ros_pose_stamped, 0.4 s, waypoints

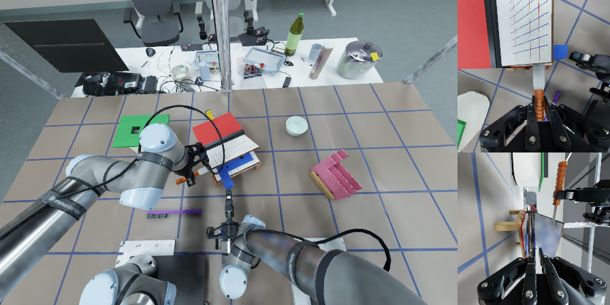R 305 -5 120, 100 2 0, 0 0 100, 12. L 369 143 191, 0 0 -100, -91 -41 0, 21. Camera 181 -34 810, 42 3 -91, -2 -100 -5
right_pose: {position: {x: 0.3053, y: -0.0045, z: 0.1203}, orientation: {x: 0.494, y: 0.505, z: 0.506, w: 0.496}}
right_gripper: {position: 0.0117}
left_pose: {position: {x: 0.3687, y: 0.1433, z: 0.1909}, orientation: {x: 0.841, y: -0.541, z: 0.001, w: 0.002}}
left_gripper: {position: 0.0206}

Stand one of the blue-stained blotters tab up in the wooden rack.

right_pose: {position: {x: 0.3052, y: -0.0045, z: 0.1200}, orientation: {x: 0.494, y: 0.504, z: 0.506, w: 0.496}}
left_pose: {position: {x: 0.3732, y: 0.1461, z: 0.1983}, orientation: {x: 0.841, y: -0.541, z: 0.001, w: 0.002}}
left_gripper: {position: 0.0000}
